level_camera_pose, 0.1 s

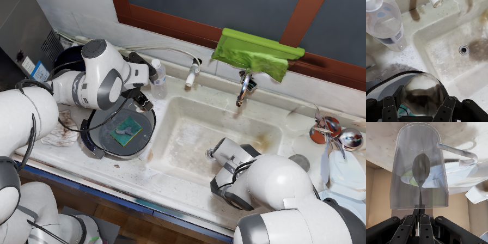R 385 1062 117, 78 37 -50, 54 0 84, 6. L -142 997 476, 25 97 2, 68 -16 -72, 63. Camera 1193, 0 93 37, 100 0 0
R596765279578537450554500584006 L465749369525597502568484428063

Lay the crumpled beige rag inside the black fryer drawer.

R596766279578538450554500584000 L453754364510600499575492435023
